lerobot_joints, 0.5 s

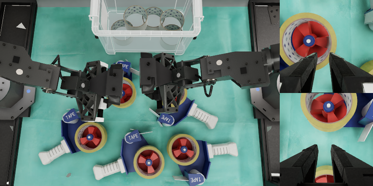R joints 2 4 26 0 26 0, -18 -13 135, -3 59 -81, 100 4 0, 13. L joints -6 -8 34 2 35 -6, -41 86 132, -3 -46 -89, -100 4 2, 15. Camera -133 3 687, 19 1 -98, 1 -100 -1
{"right_j1.pos": 1.9, "right_j2.pos": 3.6, "right_j3.pos": 25.7, "right_j4.pos": -0.1, "right_j5.pos": 25.9, "right_j6.pos": 0.2, "right_grip.pos": 20, "left_j1.pos": -6.5, "left_j2.pos": -7.9, "left_j3.pos": 34.0, "left_j4.pos": 1.7, "left_j5.pos": 35.4, "left_j6.pos": -6.1, "left_grip.pos": 23}

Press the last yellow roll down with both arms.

{"right_j1.pos": 1.3, "right_j2.pos": 12.2, "right_j3.pos": 18.2, "right_j4.pos": -0.3, "right_j5.pos": 24.7, "right_j6.pos": 0.4, "right_grip.pos": 18, "left_j1.pos": -1.9, "left_j2.pos": -12.5, "left_j3.pos": 43.3, "left_j4.pos": -0.5, "left_j5.pos": 27.9, "left_j6.pos": 0.5, "left_grip.pos": 19}
